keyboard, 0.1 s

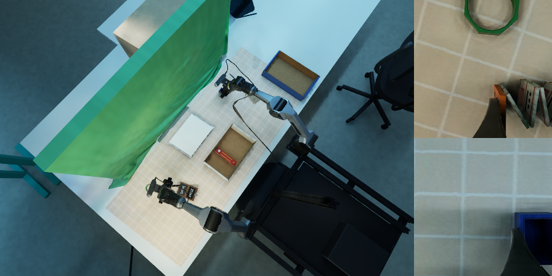R 111 1190 570, -31 92 23, 59 0 81, 29. L -244 1179 -51, -26 96 10, 34 -1 94, 58. Camera 1218, 0 98 21, 100 0 0

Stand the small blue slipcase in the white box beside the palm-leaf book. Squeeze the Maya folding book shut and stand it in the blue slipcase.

R> d1 r12 s1 e1 j1 x29 L> x14
